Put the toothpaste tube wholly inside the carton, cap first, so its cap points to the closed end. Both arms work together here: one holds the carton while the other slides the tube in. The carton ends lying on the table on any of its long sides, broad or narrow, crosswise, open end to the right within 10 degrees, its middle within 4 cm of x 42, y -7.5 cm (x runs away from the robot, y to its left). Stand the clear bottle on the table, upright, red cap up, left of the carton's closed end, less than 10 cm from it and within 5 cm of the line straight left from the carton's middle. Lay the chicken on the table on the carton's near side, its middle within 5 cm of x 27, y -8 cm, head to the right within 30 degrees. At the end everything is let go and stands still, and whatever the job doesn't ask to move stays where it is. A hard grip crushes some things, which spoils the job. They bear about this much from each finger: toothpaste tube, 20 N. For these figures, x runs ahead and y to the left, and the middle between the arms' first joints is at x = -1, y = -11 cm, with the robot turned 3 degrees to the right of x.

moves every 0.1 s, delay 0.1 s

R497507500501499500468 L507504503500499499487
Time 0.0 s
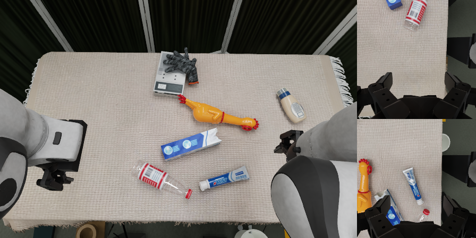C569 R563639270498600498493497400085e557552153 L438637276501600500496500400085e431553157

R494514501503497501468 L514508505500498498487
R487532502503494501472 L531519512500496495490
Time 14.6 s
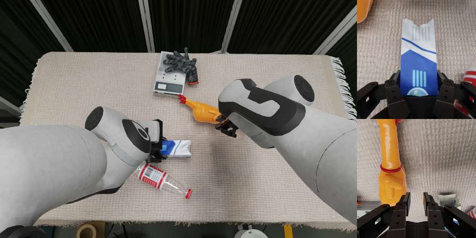C569 R541683322460591511482504402031e558553225 L490703299548588499501498400052e445556235

R535503535496506500531 L497508507
R521515520495503500522 L496507506502499502522
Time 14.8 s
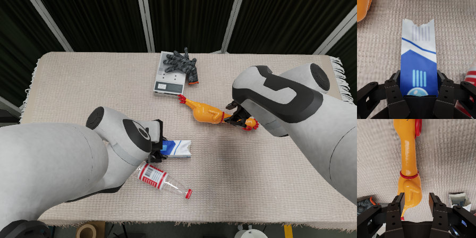C569 R547681328460591513477504403049e559554227 L490703300548588499501498400052e446556235

R512523509495500500513 L496507505502499502522
R507520502495499500500 L497507503501499501522
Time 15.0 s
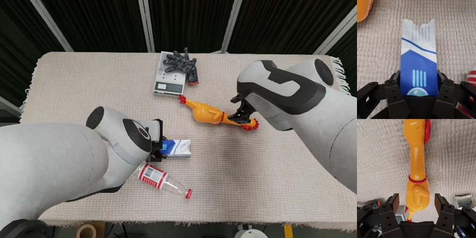C569 R549684331460591513475503403062e560556230 L489704301547588500502499400059e446557236

R506514500496499500500 L499506501500500501515
R506506500 L500496500500500500507
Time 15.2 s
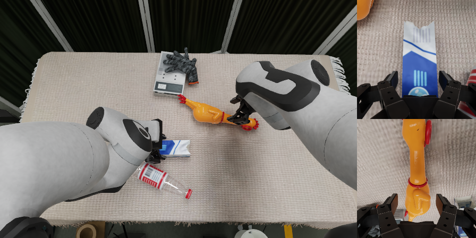C569 R549687330460591511475501403062e560557232 L489705301547588501502500400074e446557236

R506502500 L499485500
R506500500 L499468499500500501500
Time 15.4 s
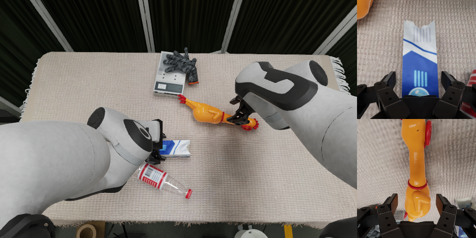C569 R549687331460591511475501403062e560557233 L489705301547588501502500400074e446557236

R506501499 L499452497
R505501499 L500452485499504508511
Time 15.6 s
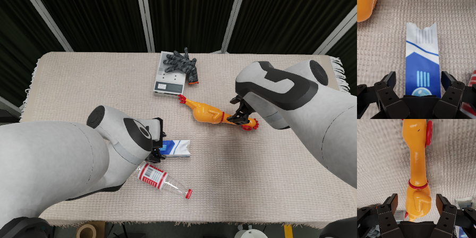C569 R549687331460591511475501403062e560557233 L489701303546589502502501400074e445556234

R504502498 L499458471498507513511
R502502499 L499469458498510519508
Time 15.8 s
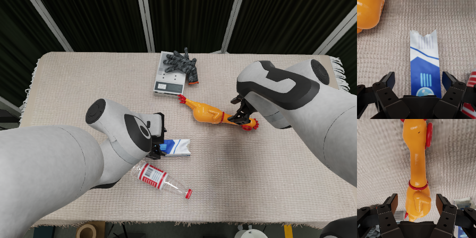C569 R550687331460591510476501403062e560557233 L490696304543590502499502400081e445554231

L500478450498512523500
L499483447500513526500
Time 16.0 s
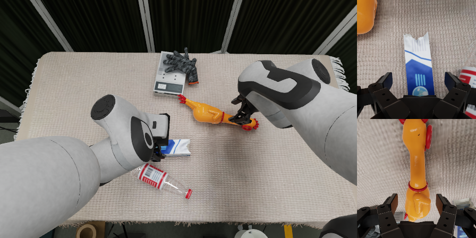C569 R550687331460591510476500403062e560557233 L491692300535594499492502400085e445551225

L496485447502513527500
L493488459502508520500
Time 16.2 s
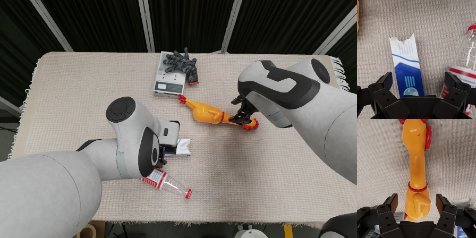C569 R550687331460591509476499403062e561558234 L493690293519598498482501402085e445549219

L490490471501503512500
L487493480499499506500
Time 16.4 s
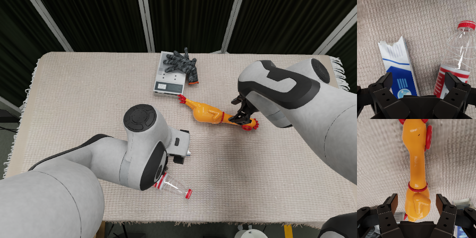C569 R550687331460591509476499403062e561558234 L494689290513599499478502402085e445548217

L485496485498498504500
L486497487498498504500
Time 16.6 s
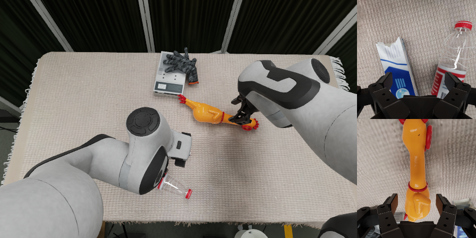C569 R550687331460591509476499403062e561558234 L493688289512599500478502403085e445548215

L487497487498498504500
L490496489498498503500
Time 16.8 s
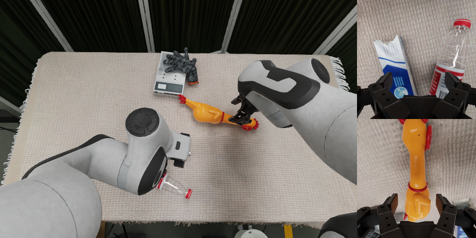C569 R550687331460591509476499403062e561558234 L492689288511599499478501402085e445548214

L495496492
L499497495
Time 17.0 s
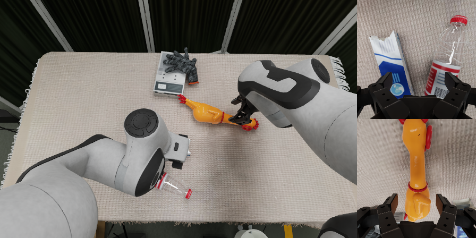C569 R550687331460591509476499403062e561558234 L490688286509600498479500402085e444547213

L501499498
hold
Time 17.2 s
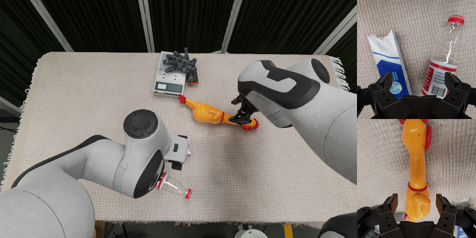C569 R550687331460591509476499403062e560558234 L490687285509600498480500402085e444547212

L501502501
L500502502
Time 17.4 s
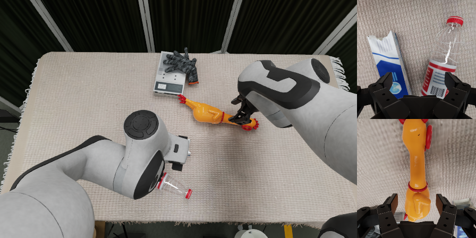C569 R550687331460591509476499403062e560558234 L490687285509600498480500402085e444547211

L500502502
L501502502
L501502501
L501502501
L501502501
L501501501
L501501502
L502497491502506508500
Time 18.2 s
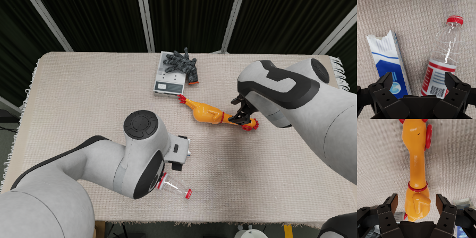C569 R550687331460591509476499403062e560558234 L490688285508600498480499402085e444547212

L503494479505511517500
L506491465508515525500
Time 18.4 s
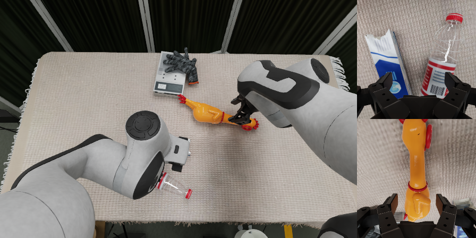C569 R550687331460591509476499403062e560558234 L489688284501600499475499403085e444547211

L510486455511517530500
L508488458511515526500
